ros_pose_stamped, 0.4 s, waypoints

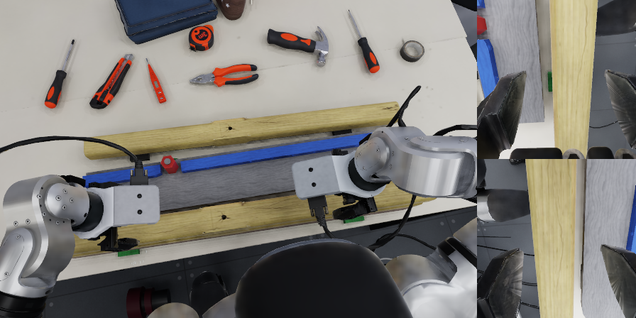R 160 -113 172, -3 18 -98, 100 -5 -4, 62. L 179 200 173, -2 -26 -97, -100 6 1, 61. Camera 86 52 682, 30 -6 -95, -19 -98 0
right_pose: {position: {x: 0.1601, y: -0.1130, z: 0.1716}, orientation: {x: -0.721, y: -0.687, z: -0.050, w: 0.074}}
right_gripper: {position: 0.0618}
left_pose: {position: {x: 0.1787, y: 0.2001, z: 0.1729}, orientation: {x: 0.680, y: -0.721, z: 0.086, w: 0.099}}
left_gripper: {position: 0.0614}

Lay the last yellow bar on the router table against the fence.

right_pose: {position: {x: 0.2982, y: -0.1528, z: 0.1532}, orientation: {x: -0.725, y: -0.683, z: -0.067, w: 0.057}}
right_gripper: {position: 0.0561}
left_pose: {position: {x: 0.2847, y: 0.1082, z: 0.1710}, orientation: {x: 0.671, y: -0.712, z: 0.145, w: 0.150}}
left_gripper: {position: 0.0625}
